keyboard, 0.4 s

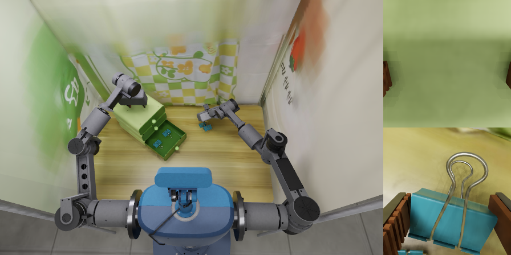R 63 1183 733, -18 83 53, 92 -4 38, 44. L -303 997 669, 1 98 21, 100 0 -1, 68. Camera 1232, -2 88 47, 100 2 0

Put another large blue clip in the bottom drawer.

R> a64 r46 s62 k5 q11 j3 x11
